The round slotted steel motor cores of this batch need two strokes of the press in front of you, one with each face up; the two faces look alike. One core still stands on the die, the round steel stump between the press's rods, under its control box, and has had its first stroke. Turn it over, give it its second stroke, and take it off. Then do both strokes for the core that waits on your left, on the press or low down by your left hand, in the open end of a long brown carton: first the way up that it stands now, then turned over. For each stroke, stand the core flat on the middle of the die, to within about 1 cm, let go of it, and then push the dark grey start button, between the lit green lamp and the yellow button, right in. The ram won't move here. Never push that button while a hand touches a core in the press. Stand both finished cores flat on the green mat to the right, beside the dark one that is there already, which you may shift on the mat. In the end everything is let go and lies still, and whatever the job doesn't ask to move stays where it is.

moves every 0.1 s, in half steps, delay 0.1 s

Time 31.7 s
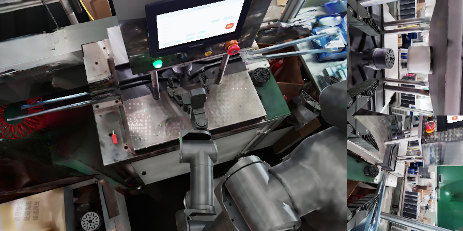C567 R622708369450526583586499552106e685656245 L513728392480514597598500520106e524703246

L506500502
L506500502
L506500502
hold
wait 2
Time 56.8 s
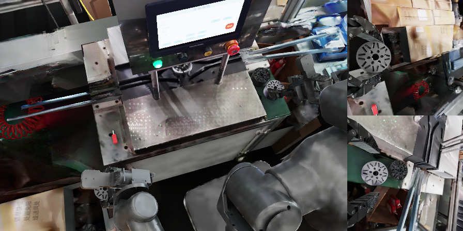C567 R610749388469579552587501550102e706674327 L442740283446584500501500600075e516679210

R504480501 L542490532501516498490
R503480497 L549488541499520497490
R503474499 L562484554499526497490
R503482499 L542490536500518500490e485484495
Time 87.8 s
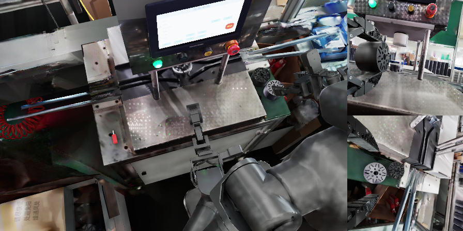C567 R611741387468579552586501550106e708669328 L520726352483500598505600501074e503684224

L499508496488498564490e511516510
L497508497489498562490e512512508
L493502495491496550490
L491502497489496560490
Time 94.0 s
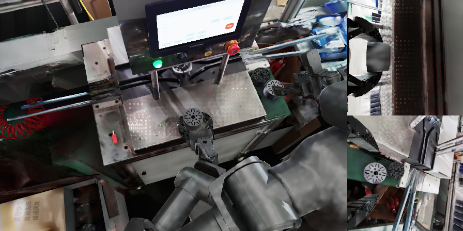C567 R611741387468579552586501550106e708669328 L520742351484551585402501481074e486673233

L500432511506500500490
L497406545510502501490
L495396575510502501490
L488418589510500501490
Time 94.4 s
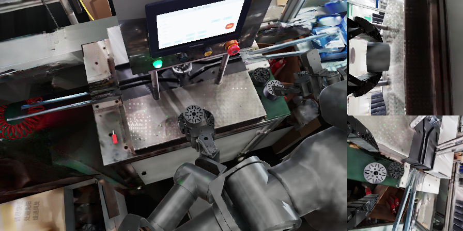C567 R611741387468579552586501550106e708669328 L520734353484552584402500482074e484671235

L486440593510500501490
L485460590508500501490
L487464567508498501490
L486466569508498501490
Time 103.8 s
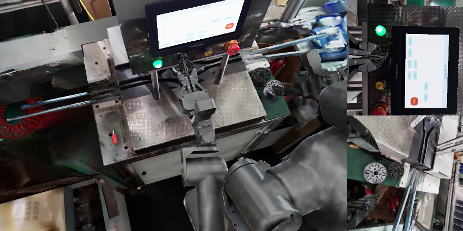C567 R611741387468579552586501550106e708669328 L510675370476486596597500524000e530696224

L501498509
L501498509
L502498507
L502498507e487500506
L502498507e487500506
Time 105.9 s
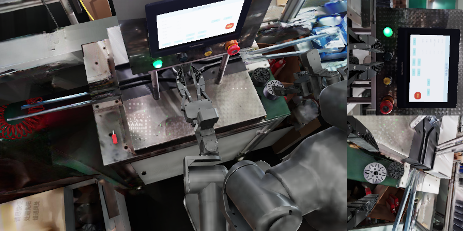C567 R611741387468579552586501550106e708669328 L512680364477489597597500523032e531692218

L509564503488502498540
L512578508486504497540
L510548508491504497540
L509546512491502497530
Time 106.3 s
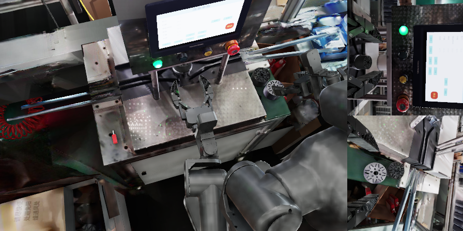C567 R611741387468579552586501550106e708669328 L514692364479497598598500521082e531691217

L510558519490502499518
L512574521488504498507
L508546513492504497500
L505542523492502497500
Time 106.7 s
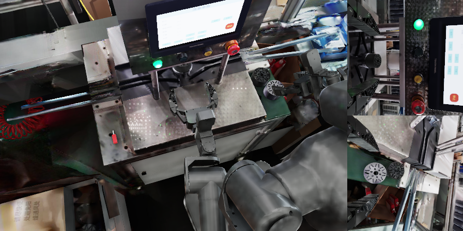C567 R611741387468579552586501550106e708669328 L515703367480504598598500520106e531693220

L506550538492502497500
L507560547492502497500
L505538529
L503532535496500499500
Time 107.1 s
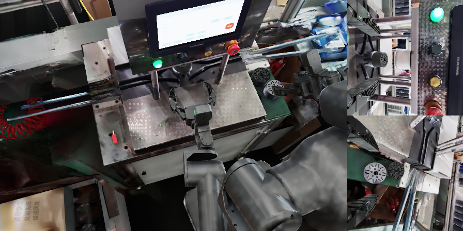C567 R611741387468579552586501550106e708669328 L515713373481509598598500519106e531697226

L502538549
L503540556496502499500e482522557
L502528541e476512543
L501520534
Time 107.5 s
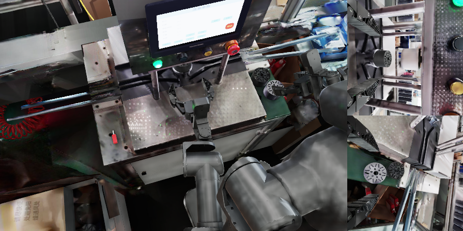C567 R611741387468579552586501550106e708669328 L515720382481511598598499519106e530701235

L502522530
L503520529498500499500
L505514523e483504524
L504510518e480502521
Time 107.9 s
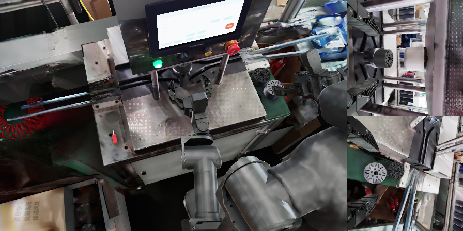C567 R611741387468579552586501550106e708669328 L514725387481512597598499519106e528703240

L503510516
L504508514
L504508514
L505508515498502499500
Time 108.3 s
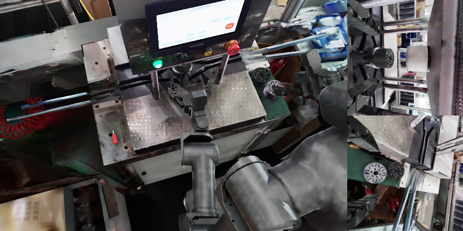C567 R611741387468579552586501550106e708669328 L514727390481513597598500519106e526703244

L504508512e485500514
L504502508e485498507
L503500503
hold
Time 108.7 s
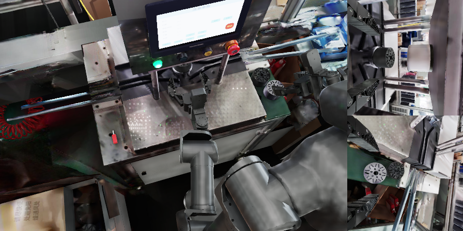C567 R611741387468579552586501550106e708669328 L514728392482514597598500519106e525703246

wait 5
L498504516
L495508532
L491512554
L489512566
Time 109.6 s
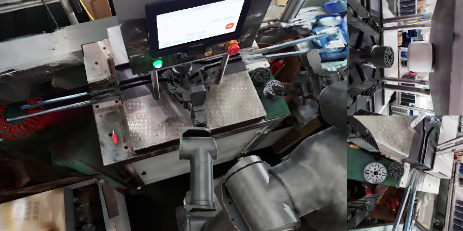C567 R611741387468579552586501550106e708669328 L514729396482514597598500519106e525704250

L491508556
L491506550e483498553
L490512552e480496557
L492506540501500503483
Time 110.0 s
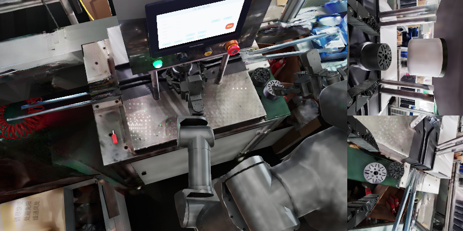C567 R611741387468579552586501550106e708669328 L512731407482514597598499519106e524705261

L498502523502500501483
L501502509500500500460
L501500504500500500465e490496505
L502500501500500500476e489496502
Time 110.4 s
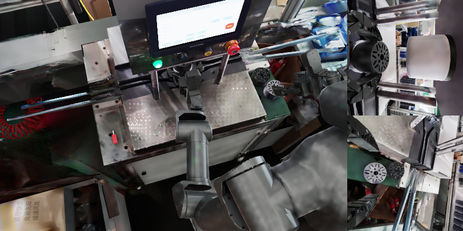C567 R611741387468579552586501550106e708669328 L511732411481513597598500519079e523704266

L502500501499500502488
L500500500500500500488
L500500500500500500488
L501476504504500501490
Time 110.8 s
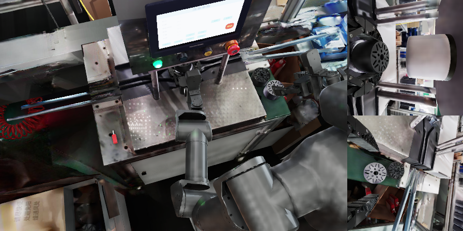C567 R611741387468579552586501550106e708669328 L511732411481513597598500519074e521704266

L499450508506500502490
L505450480508502501490
L508452454510502501490
L511470434506500500490
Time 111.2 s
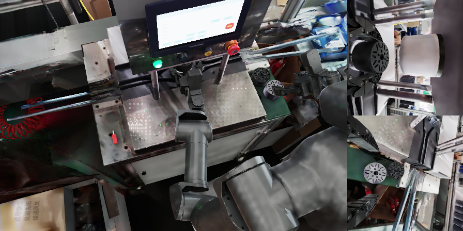C567 R611741387468579552586501550106e708669328 L512729410482513597598500518074e520704264

L514474431
L517470434506500500490
L527474442506504500490
L538476448506506500490
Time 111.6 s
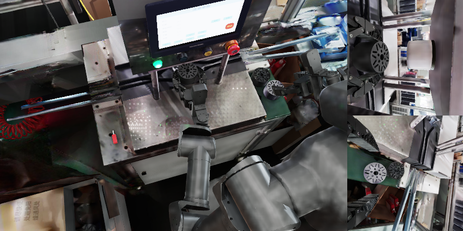C567 R611741387468579552586501550106e708669328 L516728394483514598598500518074e519702249

L545478450506508500490
L557484459506510500490
L563488467506512500490
L568488471506514500490
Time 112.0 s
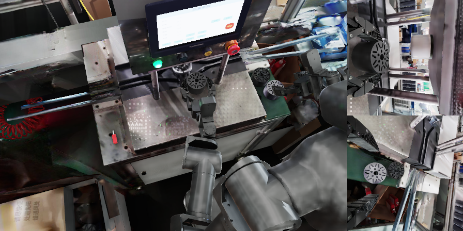C567 R611741387468579552586501550106e708669328 L525729384488514598599500512074e519700240

L541482485506508500490
L543484488506508500490
L555484483508512501490
L573492475506514500490
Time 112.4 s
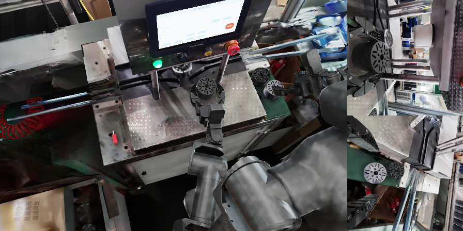C567 R611741387468579552586501550106e708669328 L535731379495513599600501505074e520699237

L543490486504508499490
L538496488504506499490
L544500488506506500490
L554508485505506498490
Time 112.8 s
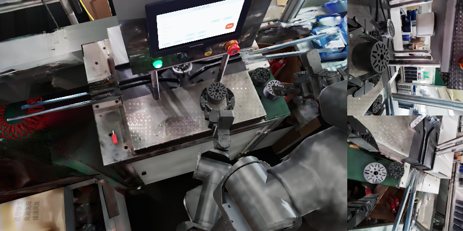C567 R611741387468579552586501550106e708669328 L544733376501513599600501499074e521699235

L532498494505502498490
L522492499506500500490
L521494501506500500490
L523498500505502498490
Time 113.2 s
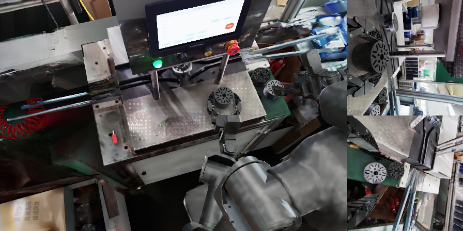C567 R611741387468579552586501550106e708669328 L552738373503513599600501497074e524699234

L512494502507500498490
L504490506506500500490
L502490507
L500488506
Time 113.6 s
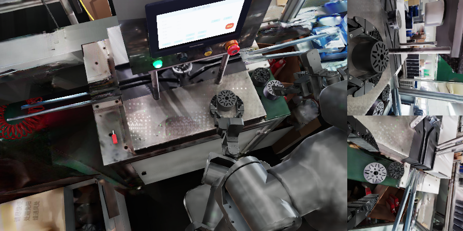C567 R611741387468579552586501550106e708669328 L554741372504514599600501496074e526700235

L501490504504500499490
L501494503
L501498503500500500490
L502502501
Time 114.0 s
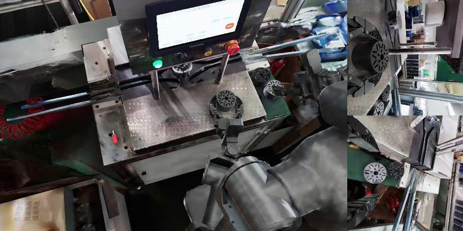C567 R611741387468579552586501550106e708669328 L554741372503513599600501496074e526700235

hold
hold
hold
hold
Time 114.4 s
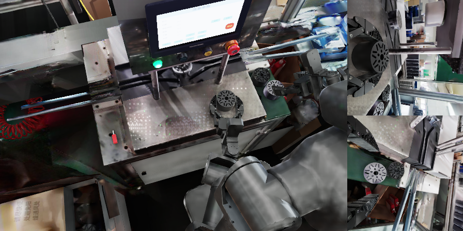C567 R611741387468579552586501550106e708669328 L554741372503513599600501496074e526700235

L500502500500500500516
L500502500500500500516
L500500500500500500513
L500498500500500500506
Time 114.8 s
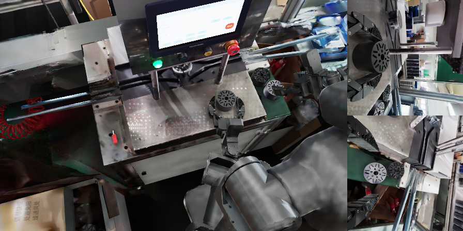C567 R611741387468579552586501550106e708669328 L554742372503513599600501496085e526700235

hold
hold
hold
hold
R487498493500496500500 L500496483500500500517
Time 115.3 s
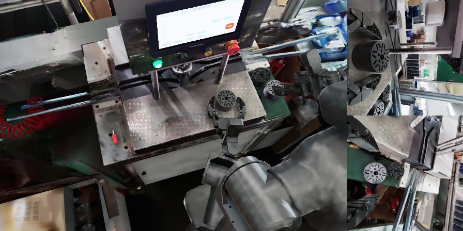C567 R611741387468579552586501550106e708670328 L554742372503513599600501496089e526700234

R473494486500490500500 L499494466500500500517
R454488480502484501500 L497490444500500500514
R445486476502480501500 L492486432500500500506
R447486477499482502500 L493488436
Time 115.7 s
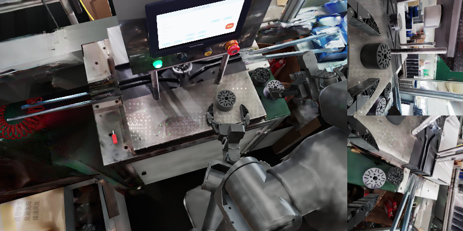C567 R605740384465579550582500557106e706672330 L554740364504513599600501496105e524697229

R442484477499480502500 L475488445498496499500
R437482474502478501500 L457484447498492499500
R432482470502476501500 L447482445500490500500
R455488482499484502500 L468488465
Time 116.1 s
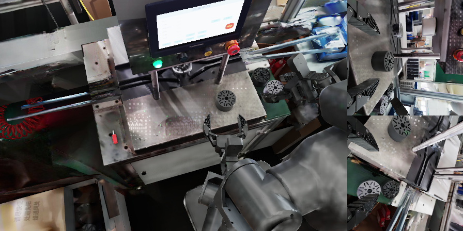C567 R594737379458579544573500569106e700677333 L549737352501514599600501499106e519690220

R455486484499486502500 L461490473498494499500
R449488478500482500500 L442484473498490499500
R434484470502478501500 L431484467498488499500e485466469
R455488482502484501500 L453488477500492500500e497478478
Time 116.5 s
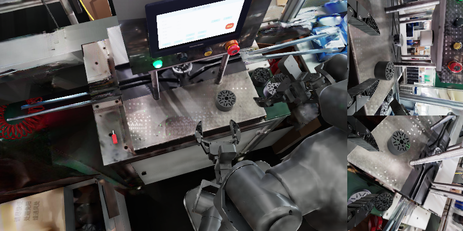C567 R585735374453579539564500577106e693681337 L540734346495515599600500505106e515684215

R454486481500484500500 L453490477500492500500
R447486477500480500500 L442486473498490499500
R439484474501478503500 L434484470498490499500
R458488481500484500500 L453486477500492500500
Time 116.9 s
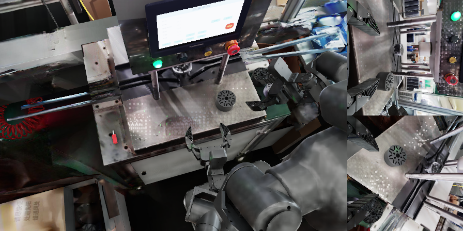C567 R575732370448579532553500585106e685685342 L529732341489516598599500511106e513679211

R465490485500488500500e462516510 L460490482500494500500
R468492489502488501500e467514510 L466492484500494500500
R470492489500490500500 L467492486
R475494491500492500500 L474494489498496499500
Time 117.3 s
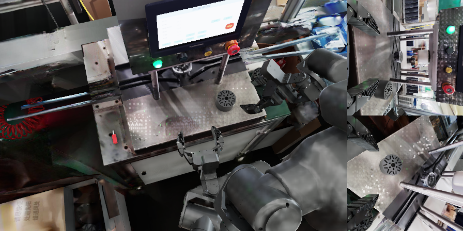C567 R568731366445579528545500589106e679688344 L522730337485516598599500515106e510675209

R479494493500494500500 L476494489498496499500
R484496492500494500500 L482494491e503492491
R486496493 L483494494500496500500e505494491
R486498493500494500500 L483494494
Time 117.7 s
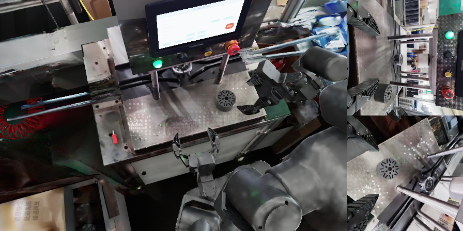C567 R564730365444579525542500591106e675688346 L518729335484517597599500517106e509672208

R486498493e494490517 L483496494
R487496495500496500500e496488518 L483496494500496500500
R494500498 L489498496
L494498498
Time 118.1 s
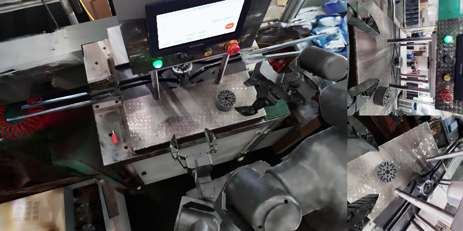C567 R562729364444579524539500592106e673687349 L516729334482517597598500518106e508671207

hold
hold
hold
hold
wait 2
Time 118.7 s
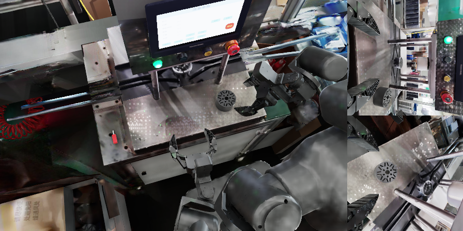C567 R562729364444579523539500592106e673687349 L515729334481517597598500519106e509671207

hold
R492510504
R483522507
R468538508
R458550511
R473536503
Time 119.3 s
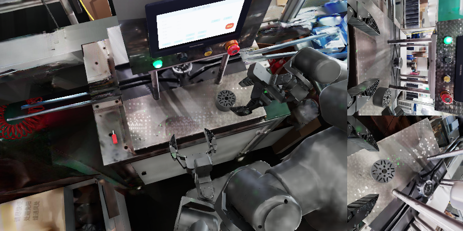C567 R559733366444579524539500592106e671688349 L515728334481517597598500519106e509671207

R478528501
R472532507
R477526505500498500483
R487516500500498500483
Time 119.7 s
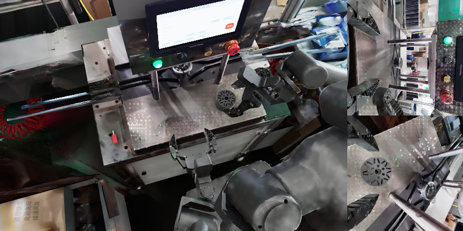C567 R553742368444579524539500592105e666690348 L515728334481517597598500519106e509671207

R494504500500500500460
R496502499500500500464
R498500499500500500475
R500500500500500500487
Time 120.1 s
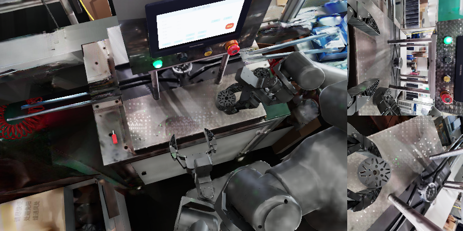C567 R551743368443579524538500592074e665690349 L515728334481517597598500519106e509671207

R500500500500500500487
R500500500500500500487
R495478502501500503490
R490456503
R514450507502502505490
R535452515504504508490
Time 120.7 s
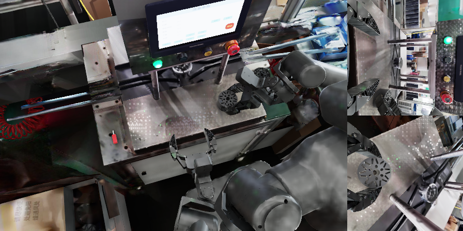C567 R553742367445580523538500593074e665690349 L515728334481517597598500519106e509671207

R563474514501512503490
R567480509501518503490
R564480506501518504490
R566484504501520504490
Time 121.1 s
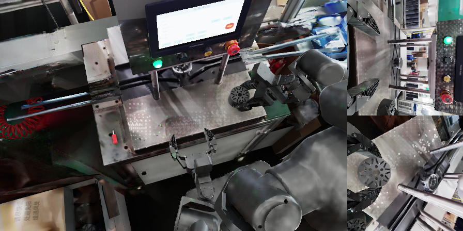C567 R565737368446579528545500589074e677688345 L515728334481517597598500519106e509671207

R568488507501524504490e562492452
R568490505501524503490e560488449
R569490503501524503490
R571488504501524503490
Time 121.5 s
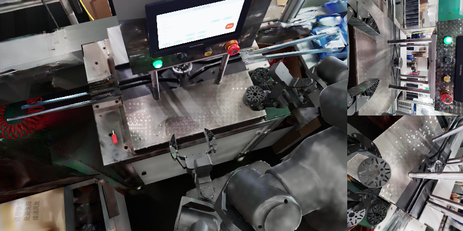C567 R580736369450579536559500581074e690684337 L515728334481517597598500519106e509671207

R573490505501524503490
R573492505501524503490
R573494505501524503490
R571494504499524502490
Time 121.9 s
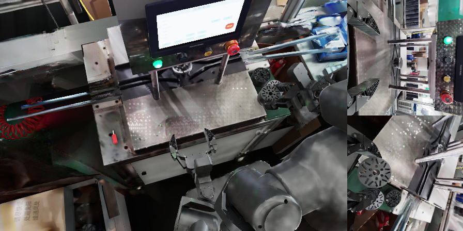C567 R595736369456578544572501570074e702676330 L515728334481517597598500519106e509671207

R558518504500520500490
R545542503502514501490
R537550498499512502490
R522556499500508500490e500514464
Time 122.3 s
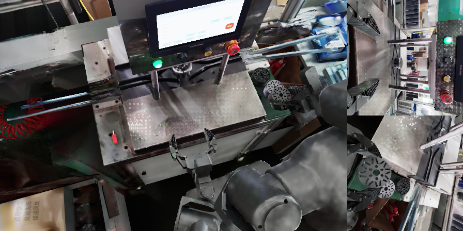C567 R606742370462578549580501560074e709670324 L515728334481517597598500519106e509671207

R504554499e490530467
R496548499
R496530501
R494520504
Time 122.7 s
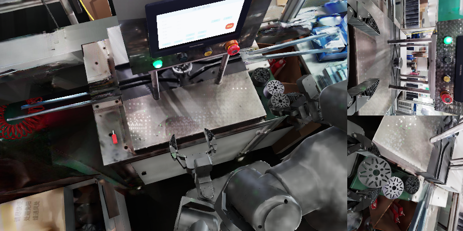C567 R608753369464579549581500559074e709673319 L515728334481517597598500519106e509671207

R492516510
R493516508
R493508508
R491502507
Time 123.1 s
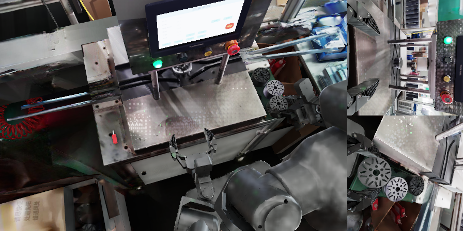C567 R609758369464579549581500559074e707675317 L515728334481517597598500519106e509671207

R492500510
R493500508
R494500506
R495502502499500502490
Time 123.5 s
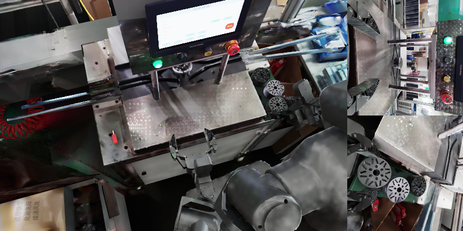C567 R609761369464579549581500559074e707676317 L515728334481517597598500519106e509671207

R496502501
R497500501
R497498503
R495498502
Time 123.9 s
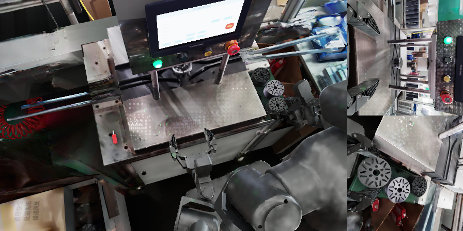C567 R609761369464579549581500559074e707676317 L515728334481517597598500519106e509671207

R495498502
R495498502
R495498502
R496498501
R497498503
R497498503
R496498501
R496498501
R495498502
R497498503
R497498503499500502515
R496498501499500502515
R497498501500502500513
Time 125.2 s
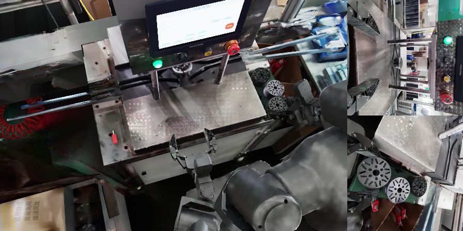C567 R608761369463579549581501559079e707676317 L515728334481517597598500519106e509671207

R499498502500502500506
hold
hold
hold
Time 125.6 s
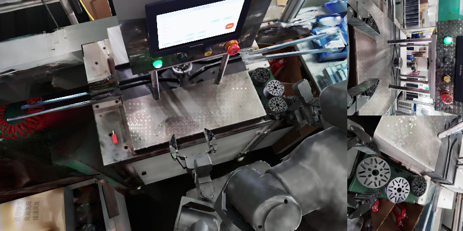C567 R608761369464579549581501558088e707676317 L515728334481517597598500519106e509671207

hold
R501482498
R502466494
R509438493501498498517
R511418487501498498518
R510416491502500501514
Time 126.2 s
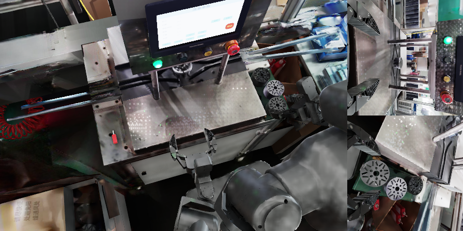C567 R609752368464580549581501558095e709672319 L515728334481517597598500519106e509671207

R508428490502500501507
R506462496
R500488500
R502500501
